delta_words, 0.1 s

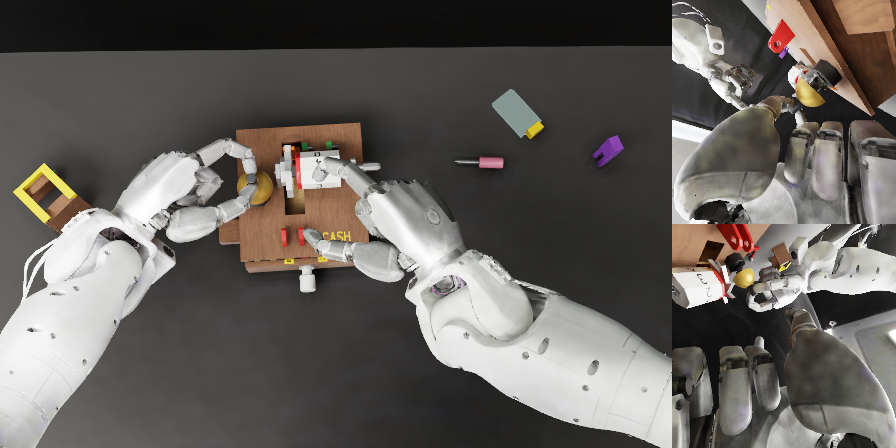R -18 840 216, -84 49 25, -15 23 -96, 54, tips -55 -61 198, -51 -124 197, -23 -75 100, -5 -78 94, 15 -85 83. L -102 904 269, 92 38 14, -11 -8 99, 11, tips -38 87 191, -38 106 191, -17 77 102, 2 78 96, 21 80 84. Camera 1026, 0 97 23, 100 0 0

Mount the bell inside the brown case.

R right 0 tipaway 0 open 2t500500500i500501500 L down 2 tipaway 0 close 11t500500500m500500500l500500500
